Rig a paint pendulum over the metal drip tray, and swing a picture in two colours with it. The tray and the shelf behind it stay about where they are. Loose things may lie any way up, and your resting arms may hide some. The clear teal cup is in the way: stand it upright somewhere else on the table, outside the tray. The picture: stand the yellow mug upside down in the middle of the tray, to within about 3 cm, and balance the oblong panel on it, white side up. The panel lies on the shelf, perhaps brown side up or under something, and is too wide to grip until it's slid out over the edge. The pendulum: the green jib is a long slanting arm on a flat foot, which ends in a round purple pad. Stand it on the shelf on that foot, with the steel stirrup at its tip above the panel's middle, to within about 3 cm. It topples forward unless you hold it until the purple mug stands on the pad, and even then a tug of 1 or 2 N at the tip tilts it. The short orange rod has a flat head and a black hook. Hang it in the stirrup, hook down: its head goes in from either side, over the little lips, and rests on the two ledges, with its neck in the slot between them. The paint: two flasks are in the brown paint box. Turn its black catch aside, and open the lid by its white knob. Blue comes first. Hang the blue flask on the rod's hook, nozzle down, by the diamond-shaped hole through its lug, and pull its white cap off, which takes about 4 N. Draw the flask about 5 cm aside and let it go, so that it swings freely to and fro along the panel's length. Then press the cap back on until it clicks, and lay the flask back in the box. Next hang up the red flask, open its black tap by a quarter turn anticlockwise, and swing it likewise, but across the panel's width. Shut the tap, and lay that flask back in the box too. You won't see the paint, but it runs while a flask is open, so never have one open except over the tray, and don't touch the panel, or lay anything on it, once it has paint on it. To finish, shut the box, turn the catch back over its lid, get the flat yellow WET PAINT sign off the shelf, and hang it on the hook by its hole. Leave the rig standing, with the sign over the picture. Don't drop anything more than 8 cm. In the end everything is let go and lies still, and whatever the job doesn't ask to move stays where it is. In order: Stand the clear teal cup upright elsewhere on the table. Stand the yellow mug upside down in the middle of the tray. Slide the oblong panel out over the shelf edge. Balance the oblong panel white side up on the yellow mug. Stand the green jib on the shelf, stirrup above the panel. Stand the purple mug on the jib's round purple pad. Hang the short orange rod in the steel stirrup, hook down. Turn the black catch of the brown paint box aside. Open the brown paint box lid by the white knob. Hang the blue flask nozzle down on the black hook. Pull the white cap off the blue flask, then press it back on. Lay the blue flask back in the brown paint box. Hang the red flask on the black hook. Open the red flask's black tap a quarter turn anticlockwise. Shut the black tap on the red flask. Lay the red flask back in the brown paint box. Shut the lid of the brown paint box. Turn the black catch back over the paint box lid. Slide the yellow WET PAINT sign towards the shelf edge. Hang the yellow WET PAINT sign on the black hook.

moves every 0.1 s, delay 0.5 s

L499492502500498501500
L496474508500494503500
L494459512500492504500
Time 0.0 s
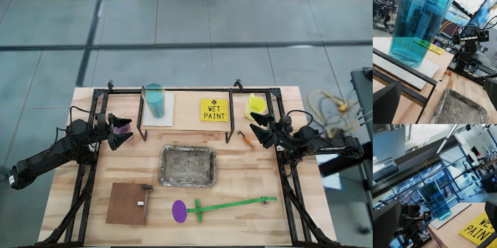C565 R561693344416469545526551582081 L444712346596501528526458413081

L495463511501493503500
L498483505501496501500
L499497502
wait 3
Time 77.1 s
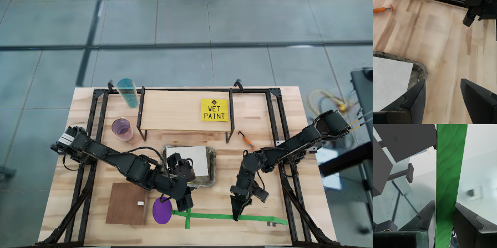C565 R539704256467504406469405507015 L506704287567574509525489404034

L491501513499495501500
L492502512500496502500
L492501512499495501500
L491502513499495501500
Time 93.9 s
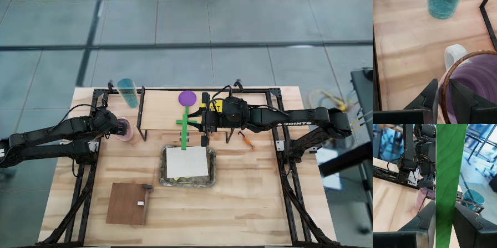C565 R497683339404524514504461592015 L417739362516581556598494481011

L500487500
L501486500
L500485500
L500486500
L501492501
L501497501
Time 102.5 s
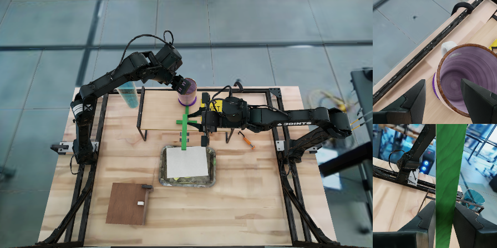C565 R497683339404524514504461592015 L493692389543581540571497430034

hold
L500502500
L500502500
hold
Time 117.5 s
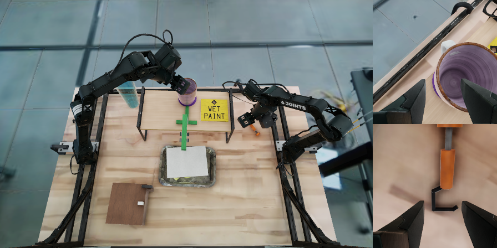C565 R580750371497600507412501453035 L492692389543581540571497430034

R500500495498499499500
R501499496497499499500
R501499495497499498500
R501499495497499498500
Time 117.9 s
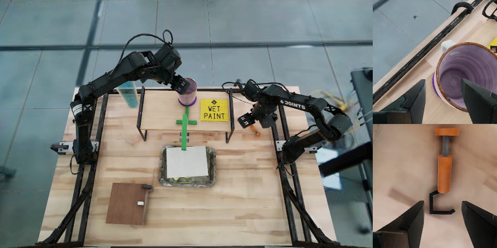C565 R580750369499600503413501451035 L492692389543581540571497430034

R501499495497499498500
R500499496497499499500
R500499496
R500499498
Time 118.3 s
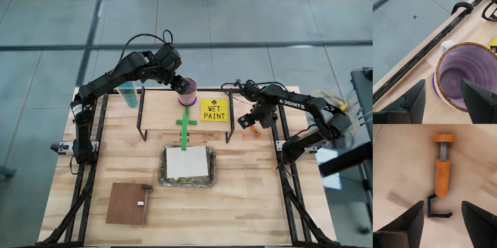C565 R581749368501600500413501450035 L492692389543581540571497430034

hold
hold
hold
hold
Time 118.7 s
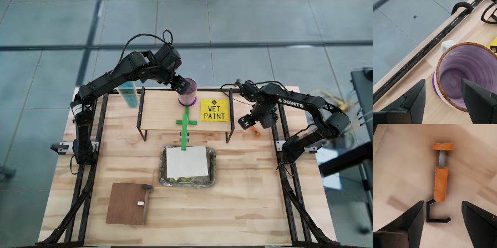C565 R581749366503600496414501449035 L492692389543581540571497430034

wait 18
R501506500499501499500
R502512500499503500500
R502516499499504500500
R501513499500504500500
R501512499
R501513499
R500513499
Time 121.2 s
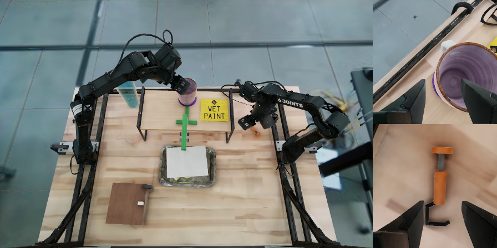C565 R581750365503600495414500449035 L492692389543581540571497430034

R500507500
R500505500
R501506499
R500505499500500500464
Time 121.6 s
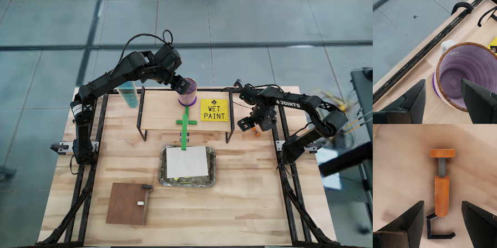C565 R582755365503600495411500454035 L492692389543581540571497430034

R500502500500500500464
R500501500499500500477
R500500500500500500488
R500500500500500500488
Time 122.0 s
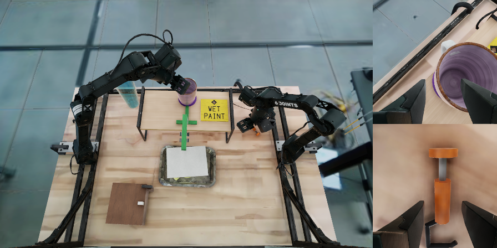C565 R582758365503600495411500454035 L492692389543581540571497430034

R501501500500500500488
R500494500
R501488499
R500485500
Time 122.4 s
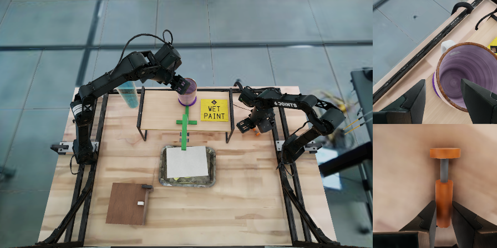C565 R581759365502600495411500454013 L492692389543581540571497430034

R501485499
R500485499
R500485499
R500491500
R500498500
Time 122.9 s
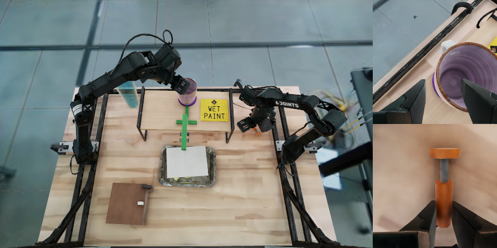C565 R582756365502600495411500454013 L492692389543581540571497430034

R500500500
hold
hold
hold
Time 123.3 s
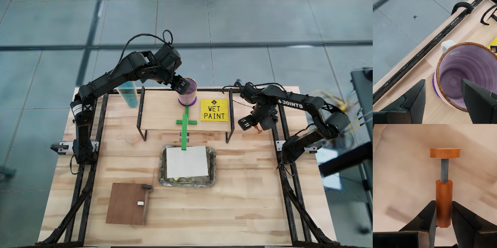C565 R582751365503600495412500453013 L492692389543581540571497430034

hold
hold
hold
hold
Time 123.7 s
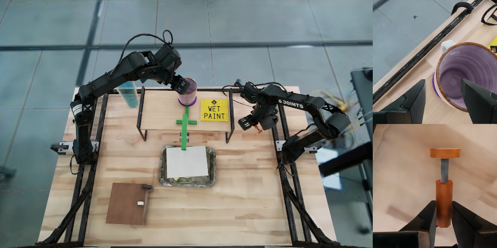C565 R582750365502600495412500453013 L492692389543581540571497430034

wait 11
R499498500501503501490
R497495501502506502490
R495491501504509503490
R494489501505511504490
R493486501505514506490
R492484500505516507490
R491482499506518509490
R490481498506519510490
R491480498505520511490
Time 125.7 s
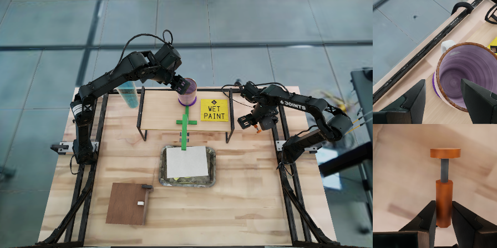C565 R580748365499600499408499461014 L492692389543581540571497430034

R491479497504521512490
R491478496503521514490
R492477495502521515490
R493477494501520516490
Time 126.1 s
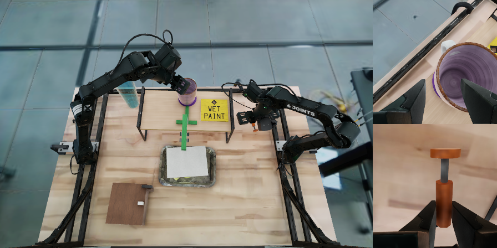C565 R577742365490599508402492483014 L492692389543581540571497430034

R494478493500519516490
R495479492499519516490
R496480492498517516490
R497481492498516515490
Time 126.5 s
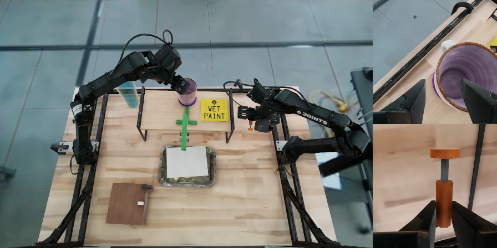C565 R573733364478596519404475511014 L492692389543581540571497430034

R498483493497514514490
R498484493497512513490
R499487495497510511490
R499490495497508509490
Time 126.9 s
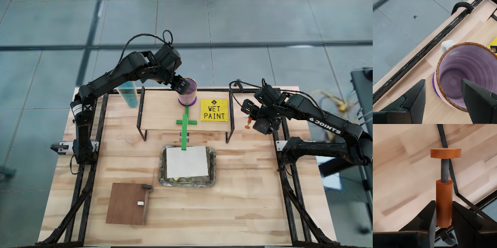C565 R571725361464589528418456536014 L492692389543581540571497430034

R500492496498506507490
R500495498499503504490
hold
hold
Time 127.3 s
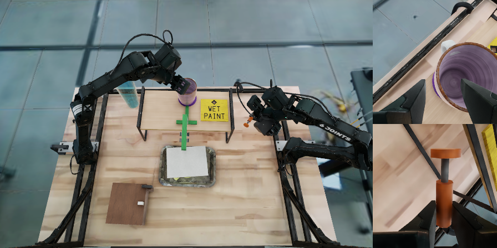C565 R570718359454582533436443551014 L492692389543581540571497430034

hold
hold
hold
hold
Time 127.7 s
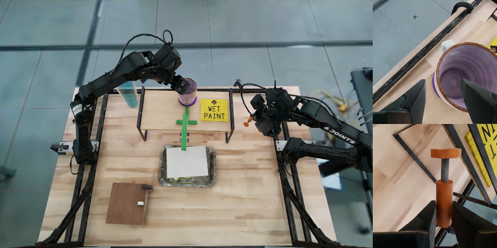C565 R570715357450579535444440557014 L492692389543581540571497430034

R498499500500500501490
R493497501500501503490
R485493502499503507490
R476489502498504510490
R469485501498505514490
R464483499497505516490
R459480495494505519490
R456477491492505521490
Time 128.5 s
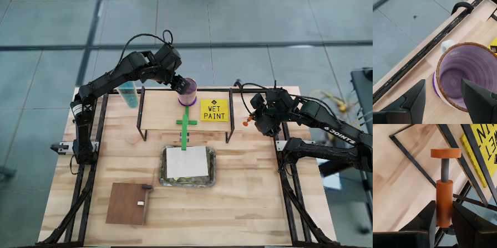C565 R568714357447577535447438557014 L492692389543581540571497430034

R453473486490504524490
R452472480487503525490
R453470475485502525490
R456469469482500525490
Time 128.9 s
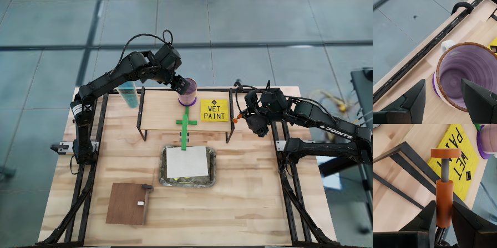C565 R555709357436568536463431563014 L492692389543581540571497430034

R460468466480499525490
R464469462479498524490
R468471460478496523490
R474473460478495521490
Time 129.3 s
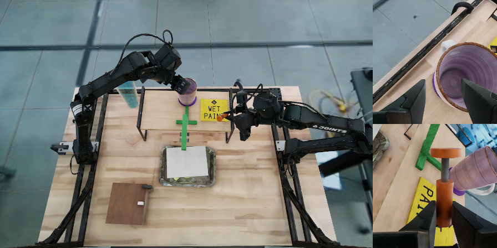C565 R536698351419549532489434574014 L492692389543581540571497430034

R480475461478494518490
R485478464479494515490
R489481469482494513490
R492485474485495510490
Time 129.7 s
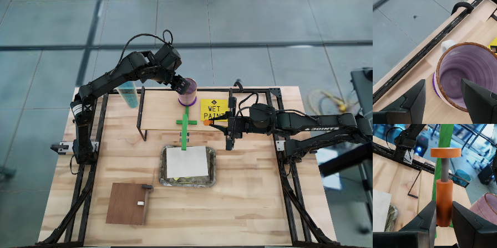C565 R519686337406526521508455589014 L492692389543581540571497430034

R495489481488496507490
R498494489493497504490
R499498496497499502490
hold
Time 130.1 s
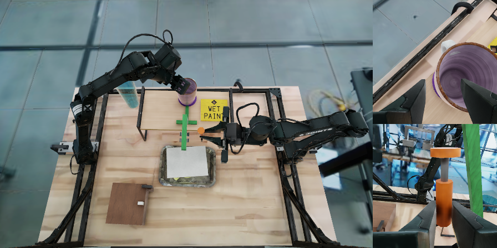C565 R511676321401506510509485599014 L492692389543581540571497430034

hold
hold
hold
hold
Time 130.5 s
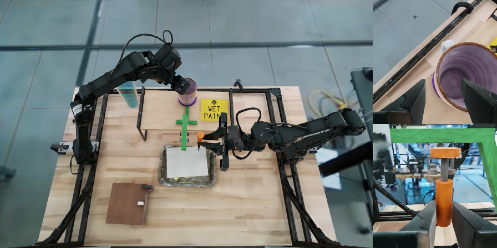C565 R509672315400498505505500600014 L492692389543581540571497430034

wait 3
R496504501501500499490
R493507502
R492509502
R493508502
R494507501501501499490
R494504500
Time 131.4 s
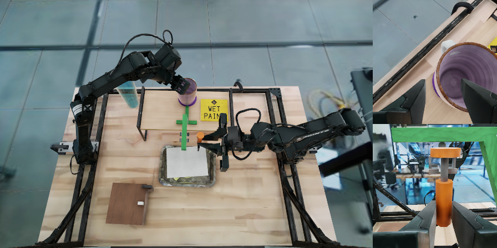C565 R509673314400498505505500600014 L492692389543581540571497430034

R493500499
R494500500
R494500500
R494499500
